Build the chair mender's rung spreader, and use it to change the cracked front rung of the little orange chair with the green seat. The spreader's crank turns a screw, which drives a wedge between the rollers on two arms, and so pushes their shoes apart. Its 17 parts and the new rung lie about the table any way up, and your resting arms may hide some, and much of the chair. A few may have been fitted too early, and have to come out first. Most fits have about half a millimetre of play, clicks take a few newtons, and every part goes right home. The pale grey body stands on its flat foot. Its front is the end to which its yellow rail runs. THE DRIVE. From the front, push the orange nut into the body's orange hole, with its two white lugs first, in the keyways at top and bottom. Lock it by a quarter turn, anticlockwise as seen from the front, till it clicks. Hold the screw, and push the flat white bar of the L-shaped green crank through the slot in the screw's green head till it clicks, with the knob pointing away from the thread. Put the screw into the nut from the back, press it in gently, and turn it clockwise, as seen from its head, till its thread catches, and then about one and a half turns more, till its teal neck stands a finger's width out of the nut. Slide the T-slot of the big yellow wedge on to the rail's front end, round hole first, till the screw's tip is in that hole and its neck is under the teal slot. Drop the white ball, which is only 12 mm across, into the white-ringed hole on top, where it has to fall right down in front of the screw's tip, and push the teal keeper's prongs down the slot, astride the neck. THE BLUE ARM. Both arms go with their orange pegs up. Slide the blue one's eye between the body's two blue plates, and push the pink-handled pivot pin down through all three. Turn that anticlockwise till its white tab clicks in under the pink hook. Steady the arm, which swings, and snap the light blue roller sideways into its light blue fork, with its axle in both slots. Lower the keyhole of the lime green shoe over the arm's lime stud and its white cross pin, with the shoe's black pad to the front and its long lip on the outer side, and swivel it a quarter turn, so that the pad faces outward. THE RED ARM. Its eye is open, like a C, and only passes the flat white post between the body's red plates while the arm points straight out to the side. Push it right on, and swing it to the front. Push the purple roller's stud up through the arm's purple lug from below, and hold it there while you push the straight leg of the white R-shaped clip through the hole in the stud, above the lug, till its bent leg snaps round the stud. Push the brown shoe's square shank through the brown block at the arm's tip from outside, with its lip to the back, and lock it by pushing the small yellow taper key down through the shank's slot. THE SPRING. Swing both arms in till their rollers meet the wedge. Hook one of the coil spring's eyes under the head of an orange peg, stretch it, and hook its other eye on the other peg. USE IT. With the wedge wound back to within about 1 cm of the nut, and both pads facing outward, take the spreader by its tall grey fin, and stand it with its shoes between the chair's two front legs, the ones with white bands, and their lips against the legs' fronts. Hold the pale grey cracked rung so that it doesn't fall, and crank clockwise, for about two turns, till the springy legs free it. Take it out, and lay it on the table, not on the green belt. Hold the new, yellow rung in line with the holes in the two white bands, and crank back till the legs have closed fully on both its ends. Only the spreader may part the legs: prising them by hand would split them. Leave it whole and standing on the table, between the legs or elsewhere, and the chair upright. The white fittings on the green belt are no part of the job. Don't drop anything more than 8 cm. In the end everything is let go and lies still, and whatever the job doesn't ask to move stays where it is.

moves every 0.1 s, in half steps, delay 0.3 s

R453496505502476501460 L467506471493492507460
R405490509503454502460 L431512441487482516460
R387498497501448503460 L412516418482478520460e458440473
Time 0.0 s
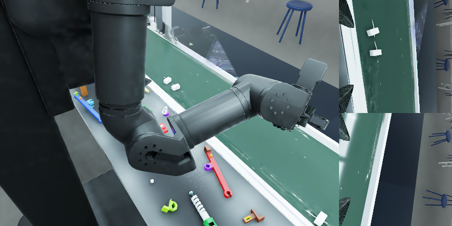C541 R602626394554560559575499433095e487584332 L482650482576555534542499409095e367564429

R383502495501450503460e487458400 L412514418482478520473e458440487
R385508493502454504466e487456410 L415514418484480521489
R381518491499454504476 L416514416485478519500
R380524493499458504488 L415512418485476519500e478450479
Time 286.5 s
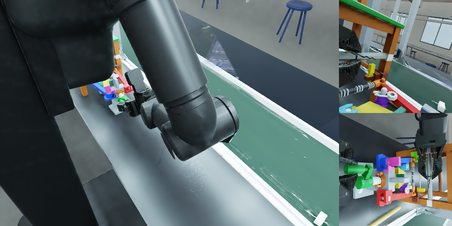C541 R454654443448551568580501560017e513577328 L421640501539517590521594473016e357552440

R535504530e496508517
R529514529e490510522
R524526525
R517534521
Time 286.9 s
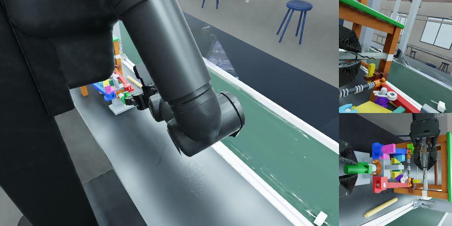C541 R460651447448551569580500560017e515576330 L421640501539517590521594473016e357552440

R509540515
R502542508
R492540502
R483540496
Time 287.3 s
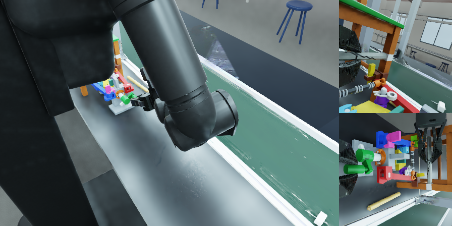C541 R466657452448550569580500560017e513579335 L422640501539517590521594473016e357552440

R474534488
R469530482
R462520477
R457514474
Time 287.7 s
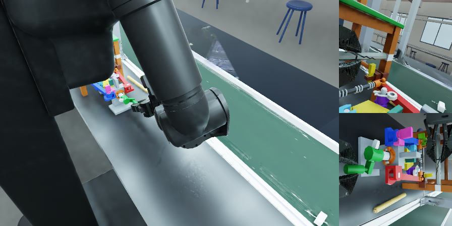C541 R465664452448550569580499560017e510581338 L422640501539517590521594473016e357552440

R455502473
R454492472
R455480478
R458472484e484498473
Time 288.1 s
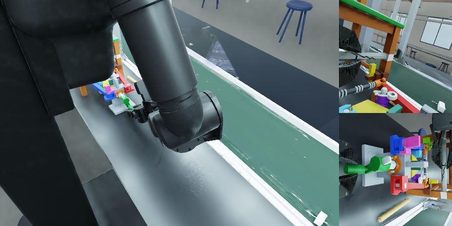C541 R459668448449551570580499559017e507581337 L422640501539517590521594473016e357552440

R468464491e487496472
R474454495
R487448501
R497446508
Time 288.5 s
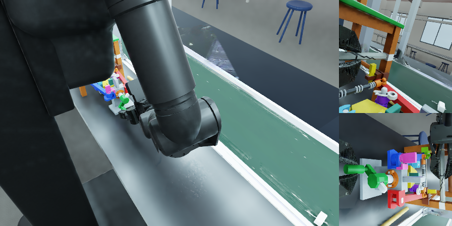C541 R453665444449552569580499560017e506581333 L422640501539517590521594473016e357552440

R506450516
R515454522
R523462530
R528470533
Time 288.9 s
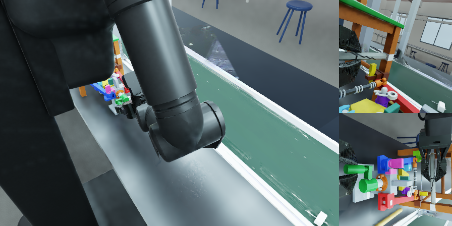C541 R451657443448552568580500560017e507579328 L422640501539517590521594473016e357552440

R536480536
R539488535
R537504531
R533514529
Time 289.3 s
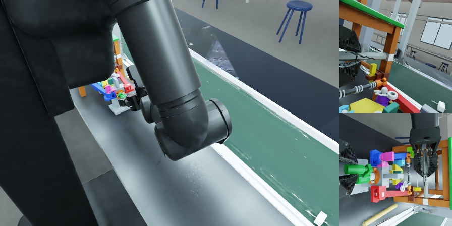C541 R456652447447551568580501561017e510579329 L422640501539517590521594473016e357552440

R527526525
R520534520e485512526
R510540514e481512526
R503544509
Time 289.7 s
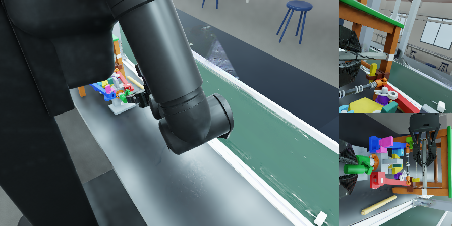C541 R462653452448550569580500560017e511579333 L422640501539517590521594473016e357552440

R493542500
R486540496
R477536487
R469532482
